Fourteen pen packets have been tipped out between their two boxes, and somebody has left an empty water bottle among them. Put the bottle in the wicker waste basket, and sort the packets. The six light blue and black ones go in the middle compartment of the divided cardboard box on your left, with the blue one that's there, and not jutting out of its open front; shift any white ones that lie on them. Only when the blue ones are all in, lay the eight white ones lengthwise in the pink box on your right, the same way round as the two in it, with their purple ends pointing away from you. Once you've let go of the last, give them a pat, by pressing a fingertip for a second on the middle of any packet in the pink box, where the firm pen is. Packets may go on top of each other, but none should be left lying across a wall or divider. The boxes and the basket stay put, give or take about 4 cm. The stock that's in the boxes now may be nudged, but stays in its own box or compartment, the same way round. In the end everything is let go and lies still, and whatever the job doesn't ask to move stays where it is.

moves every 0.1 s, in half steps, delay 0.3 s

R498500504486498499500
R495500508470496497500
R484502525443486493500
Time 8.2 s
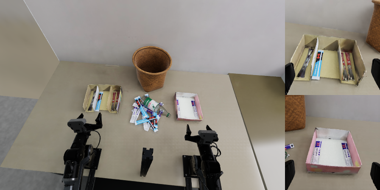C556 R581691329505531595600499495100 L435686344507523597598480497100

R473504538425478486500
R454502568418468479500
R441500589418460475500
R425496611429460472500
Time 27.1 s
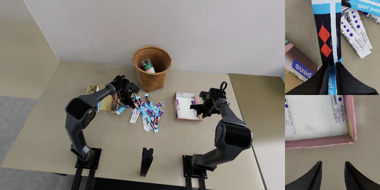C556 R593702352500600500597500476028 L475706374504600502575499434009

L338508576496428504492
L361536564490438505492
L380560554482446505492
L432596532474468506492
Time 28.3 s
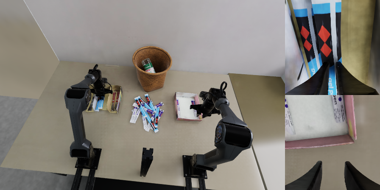C556 R593702352500600500597500476028 L435726394500599487600499495009

L498514502
L498512500
L498506500
hold
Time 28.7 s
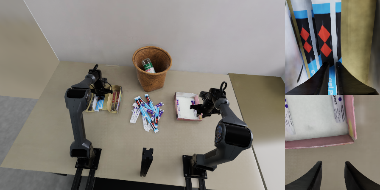C556 R593702352500600500597500476028 L435727394500599487600499496009

hold
hold
hold
hold
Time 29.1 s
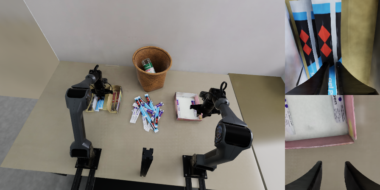C556 R593702352500600500597500476028 L435727394500599487600500495009

L500502500500500500514
L500502500500500500508
L500500498500500500505
L500500498
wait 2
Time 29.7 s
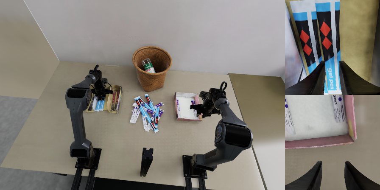C556 R593702352500600500597500476028 L435728394499599487600500495017

hold
L500472500506500499500
L500444502512500499500
L500400504522500498500
L501368506530500497500
L540384497528492498500
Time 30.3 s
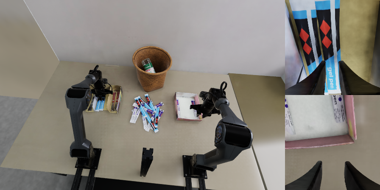C556 R593702352500600500597500476028 L435726394500599489600500495017

L579414483520486498500
L624464470508478497500
L645496464502472496500
L653512463499468494505
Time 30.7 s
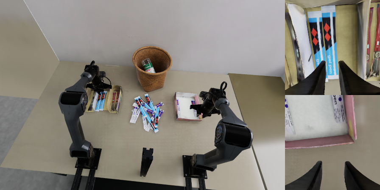C556 R593702352500600500597500476028 L440708395500600505600500498017

L655516463500466496505
L656520469502464496506
L656520473502464496500
L653518477502462496500
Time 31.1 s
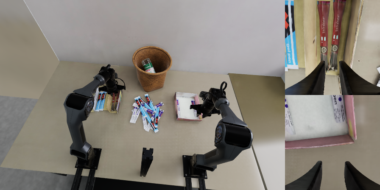C556 R593702352500600500597500476028 L465708388501600505599499513021

L651516479501462494500
L619514482502468496500
L587510485500474498500
L543504490498484500500
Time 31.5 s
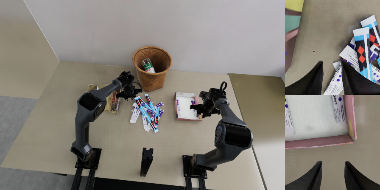C556 R593702352500600500597500476028 L491713384501600506595497532024

L516498499498492502500
L500496502
L498496502
L496496502
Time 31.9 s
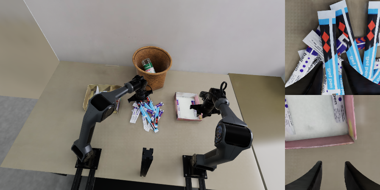C556 R593702352500600500597500476028 L503715381502600506591496541024

L496496502
L498496502
hold
hold
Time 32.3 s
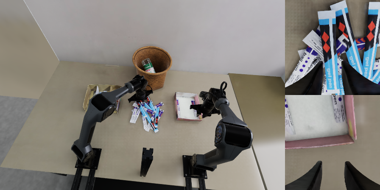C556 R593702352500600500597500476028 L503714381501600506591496542024

hold
hold
L498526498496498502500
L498550496492498505500
